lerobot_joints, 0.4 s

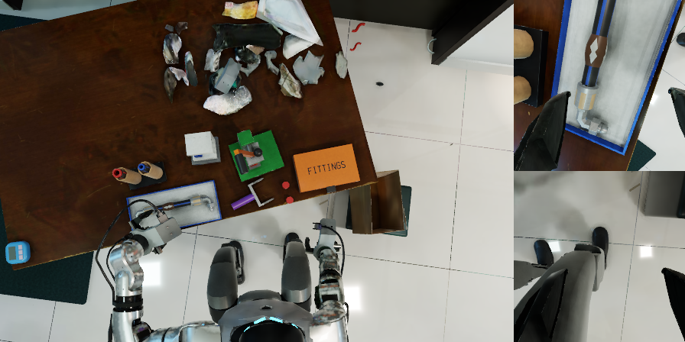R joints -15 -13 1 72 17 5 8, 154 -206 -203, 34 0 -94, -14 -99 -5, 77. L joints 5 60 11 -10 4 18 -64, 240 277 73, 41 -25 -88, -87 -41 -29, 77. Camera 261 5 1189, 10 -1 -99, -5 -100 0
{"right_j1.pos": -14.6, "right_j2.pos": -12.7, "right_j3.pos": 1.5, "right_j4.pos": 71.7, "right_j5.pos": 17.2, "right_j6.pos": 5.4, "right_j7.pos": 7.8, "right_grip.pos": 100, "left_j1.pos": 5.1, "left_j2.pos": 59.9, "left_j3.pos": 11.0, "left_j4.pos": -9.6, "left_j5.pos": 3.9, "left_j6.pos": 17.7, "left_j7.pos": -64.3, "left_grip.pos": 100}

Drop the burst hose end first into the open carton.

{"right_j1.pos": -14.6, "right_j2.pos": -12.7, "right_j3.pos": 1.5, "right_j4.pos": 71.7, "right_j5.pos": 17.2, "right_j6.pos": 5.4, "right_j7.pos": 7.8, "right_grip.pos": 100, "left_j1.pos": -20.1, "left_j2.pos": 67.4, "left_j3.pos": -12.3, "left_j4.pos": 4.3, "left_j5.pos": 9.9, "left_j6.pos": 15.3, "left_j7.pos": -75.5, "left_grip.pos": 100}
